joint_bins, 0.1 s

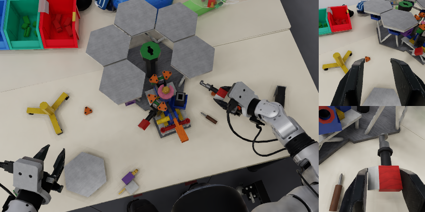R joints -31 -66 34 8 49 10 26, 353 -169 63, 65 57 -50, 71 -70 12, 34. L joints 39 76 70 -20 -80 41 -35, 252 265 234, 83 -41 -38, -44 -90 0, 32. Camera 83 70 929, 30 -7 -95, -22 -98 0

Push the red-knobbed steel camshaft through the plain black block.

127 127 129 130 124 120 140 0 128 128 128 128 128 128 128 95
